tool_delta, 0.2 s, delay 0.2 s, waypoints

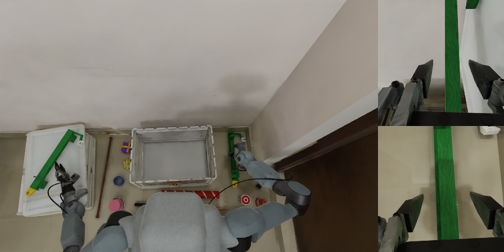R 345 1478 379, 1 94 33, 100 0 -2, 69. L -748 1256 257, -50 -1 86, -4 100 -1, 50. Camera 1568, 1 93 37, 100 -2 0

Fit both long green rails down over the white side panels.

R500500512500500500501 L498502507499500501499
